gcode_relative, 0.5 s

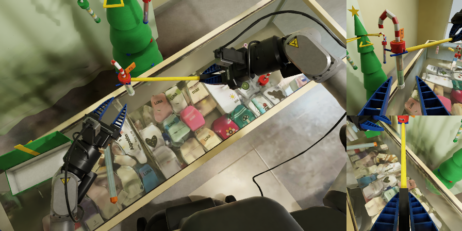R 463 -147 186, 17 73 -66, 97 -23 1, 16. L 456 142 160, 72 -69 -7, -70 -72 -1, 44. Camera 186 31 910, 25 -6 -97, -25 -97 0

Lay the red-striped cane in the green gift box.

T1 G91 G1 X-4.7 Y-4.2 Z-0.3 A0.3 B0.1 C2.0 S0.0
T2 G91 G1 X0.0 Y0.0 Z0.0 A0.0 B0.0 C0.0 S45.0
